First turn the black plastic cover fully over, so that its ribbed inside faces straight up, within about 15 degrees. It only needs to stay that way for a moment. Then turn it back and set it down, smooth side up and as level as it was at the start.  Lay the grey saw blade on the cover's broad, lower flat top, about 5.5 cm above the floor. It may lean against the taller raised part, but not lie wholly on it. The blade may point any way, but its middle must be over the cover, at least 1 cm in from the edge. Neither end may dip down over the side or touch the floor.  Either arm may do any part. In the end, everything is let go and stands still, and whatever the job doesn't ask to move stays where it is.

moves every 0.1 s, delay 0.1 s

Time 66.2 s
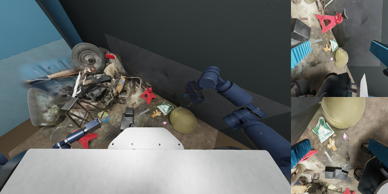C557 R589652335501600500509500400092e634596289 L427670308568533566543410500092e347606204 E500558

R500506500e502508502 L500507500e497509499
R500503500e502505502 L500503500e497506499
R500503500e502505502 L500503500e497506498
R500504500e501505500 L500505499e499505499
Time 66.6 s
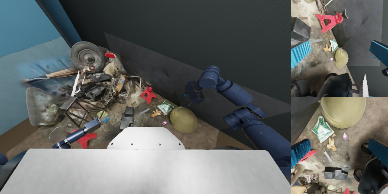C557 R588651335500600500510500400092e634595289 L427668308568532566543409500092e347606204 E500558

R501503500e500503499 L500503500e500502500
R500503500e500503500 L500503500e500503500
R500503500e501504501 L500502500e499504499
R500503500e501504501 L500502500e499504499
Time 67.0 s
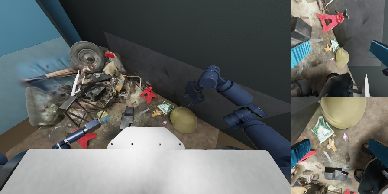C557 R589651335500600500510500400092e634595289 L427669308568533566543410500092e347606204 E500558

R500503500e501504501 L500503500e499505499
R500503500e501504501 L500503500e498505499
R500503500e502505502 L500503500e497505499
R500503500e502505502 L500503500e497506499
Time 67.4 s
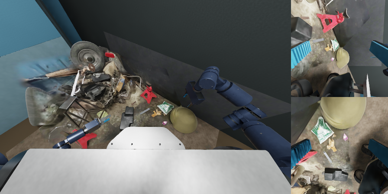C557 R589652335501600500509500400092e634596289 L427670308568533565543410500092e347607204 E500558

R500503500e502505503 L500503501e497507499
R500504500e501505501 L500505500e499505499
Re501503500 Le500502499
Re500502500 Le499501499
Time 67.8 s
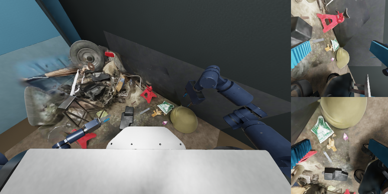C557 R588651336500600500510500400092e634596289 L427669308568532566543410500092e347606204 E500558

Re501501501 Le499501499
Re501501501 Le499501499
Re500501501 Le499501499
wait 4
R500507500e500508500 L500507500e500507499
R500514500e500515500 L500514500e500514499
R500518500e501518502 L500517500e499519499
R500519500e502520502 L500519500e498521499
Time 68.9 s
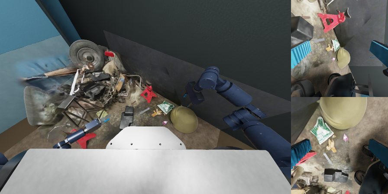C557 R589652335501600500510500400092e634596288 L427670308568532566543410500092e348607204 E500558

R500518500e501519501 L500519500e499519499
R500517500e501519502 L500516501e498520499
R500519500e501520502 L500518500e498521499
R500518500e501519501 L500519500e499520499
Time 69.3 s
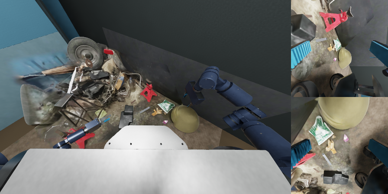C557 R589652335500600500510500400092e634596289 L427669308568532566543410500092e348606204 E500558

R500518500e500519500 L500518500e499519500
R500517500e501519502 L500516500e498519499
R500519500e502520502 L500519500e498521499
R500518500e501519501 L500519500e499520500
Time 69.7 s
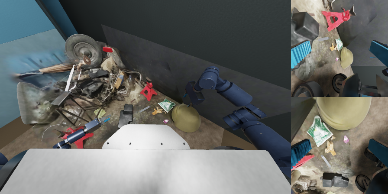C557 R589652335501600500510500400092e634596289 L427670308568532566543410500092e348607204 E500558

R500517500e501519502 L500516501e497520499
R500519500e502521502 L500519500e497521499
R500519500e501519501 L500519500e498520499
R500518500e501519500 L500518500e500519499
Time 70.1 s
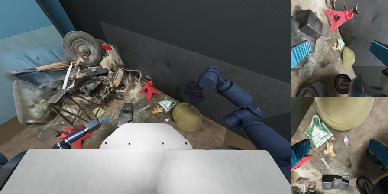C557 R589652335500600500510500400092e634596289 L427669308568532566543410500092e348607204 E500558

R500517500e501519502 L500516500e498519499
R500518500e501520502 L500519500e498521499
R500518500e501519501 L500519500e499520499
R500518500e502519502 L500516501e497520499
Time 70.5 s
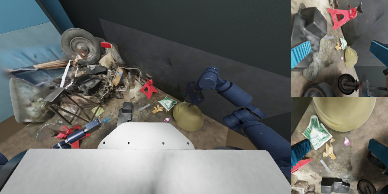C557 R589652335501600500510500400092e634596289 L427670308568533566543410500092e348607204 E500558

R500513500e502514502 L500513500e497515499
R500506500e501507501 L500507499e498508499
R500503500e501504501 L500503500e499504499
R500503500e501504501 L500503500e498505499
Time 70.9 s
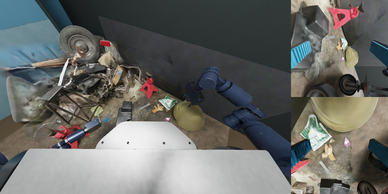C557 R589652335500600500510500401092e634596289 L427670308568532566543410500092e348607204 E500558

R500503500e501505502 L500503500e498505499
R500503500e501505502 L500502500e497505499
R500503500e502505502 L500502500e497506499
R500503500e502505503 L500503500e497507498
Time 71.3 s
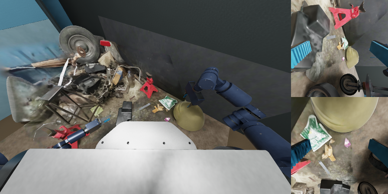C557 R589653335500600500510500400092e634596288 L427670308568532566543410500092e348607204 E500558

R500504501e501505501 L499506500e499506499
R500503500e501503500 L500503500e500503500
R500502500e501503501 L500502500e499503500
R500503500e501504501 L500503500e499504500
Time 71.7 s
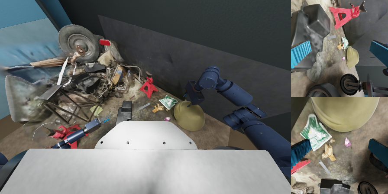C557 R588651336500600500510500400092e634596289 L427669308568533565543410500092e347606204 E500558

R500503500e501505501 L500503500e499505499
R500503500e501505501 L500503500e498505499
R500503500e502505502 L500503500e497506499
R500503500e502505502 L500503501e497506499
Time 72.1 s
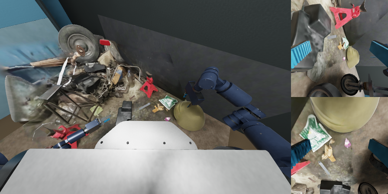C557 R589652335500600500510500400092e634596289 L427670308568532566543410500092e348606204 E500558

R500504500e501505501 L500505500e499505500
R501503500e501503500 L500502500e500502499
R500503500e501503500 L500503500e500503499
Re501503501 L500502500e499503499
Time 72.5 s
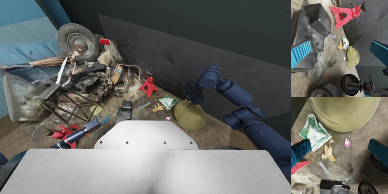C557 R588651335500600500510500400092e634596289 L427669308568532565543410500092e347606204 E500558

Re501502501 Le499502499
Re501502501 Le498502499
Re501502501 Le498502500
Re501501501 Le498502499
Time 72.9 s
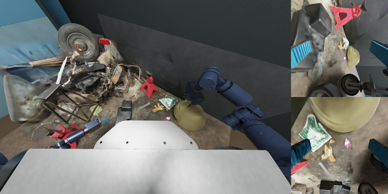C557 R589652335500600500510500400092e634596289 L427669308568532565543410500092e348607204 E500558

hold
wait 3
L498521502
L496541505
L496545507
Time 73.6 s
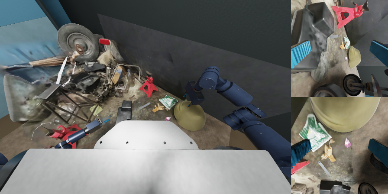C557 R589652335500600500510500400092e634596289 L426676308568533565543410500092e349609206 E500558

L497543507500499500500
L499538506
L501533505
L501530505
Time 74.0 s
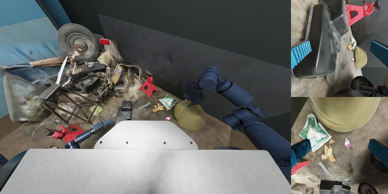C557 R588652335500600500510500400092e634596289 L425694310567533566544410501092e356618213 E500558

L502529505
L502516503
L501503502
hold
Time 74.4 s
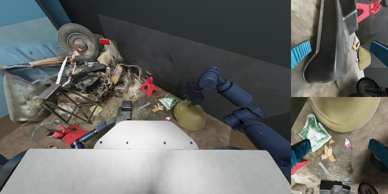C557 R588652335500600500510500400092e634596289 L425703311567533566544410501092e361622218 E500558

hold
L503507504
L505513509501501500500
L508511514
L511507517
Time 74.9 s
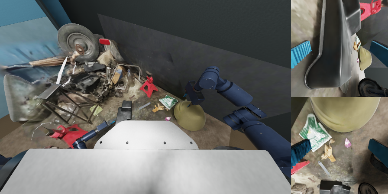C557 R589652335500600500510500400092e634596289 L426706314568533566544410500092e363624222 E500558

L513503518
L514500519
L514500519
L514500520
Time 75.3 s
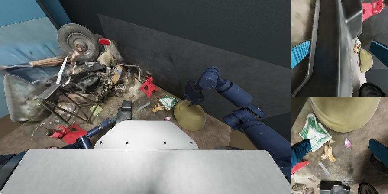C557 R589652335500600500510500400092e634596289 L431707321568532566544410499092e367627227 E500558

L514500520
L514500519
L509500511500501500460
L503500504500501500460
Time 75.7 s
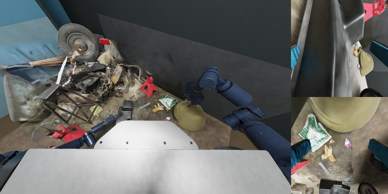C557 R589652335500600500510500400092e634596289 L437707329568533566544410499084e371629233 E500558

L500500501500500500460
L500500500500500500460
L500500499500500500460
L500500500500500500460
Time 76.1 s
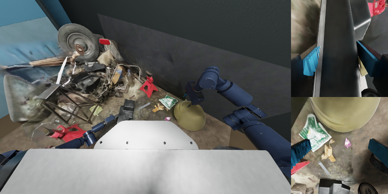C557 R589652335500600500510500400092e634596289 L438707329568533565544410499047e371629235 E500558

L500501500500500500460
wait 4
L500497501
L500493502500500499490
L501486505502500497490
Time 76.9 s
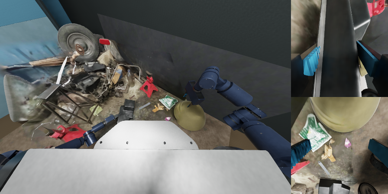C557 R589652335500600500510500400092e634596289 L438706330568532565543410499046e371629234 E500558

L502481507503500496460
L503473509504501495460
L503467511505501495460
L503464512506500494460
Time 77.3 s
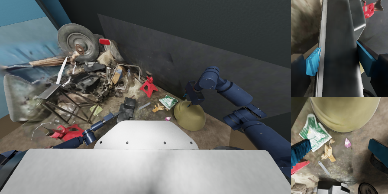C557 R589652335500600500510500400092e634596289 L439697333571525566538408494043e369628234 E500558

L503464512506500494490
L503465512509502497490
L503465512512502500490
L503464512520502507490
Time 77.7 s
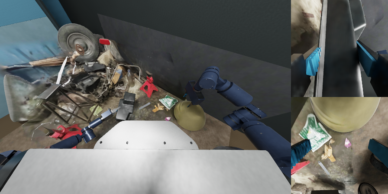C557 R589652335500600500510500400092e634596289 L441684337573515567532406486043e367627234 E500558

L503464512527503514490
L503464512532502518490
L503464512536501521490
L503470510535500523490
